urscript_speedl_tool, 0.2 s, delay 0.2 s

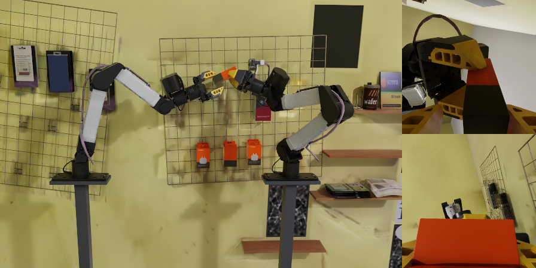R 119 84 1502, -92 -39 7, -3 27 96, 55. L 68 112 1502, 91 -38 15, -41 -88 23, 51. Camera 667, 0 21 98, 100 -1 0

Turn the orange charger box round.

speedl(in_tool([0.000, 0.000, 0.000, -0.01, 0.01, -0.01]), a=5) # right
rq_move(134) # right
speedl(in_tool([0.002, -0.002, -0.001, 0.00, 0.02, 0.00]), a=5) # left
rq_move(214) # left
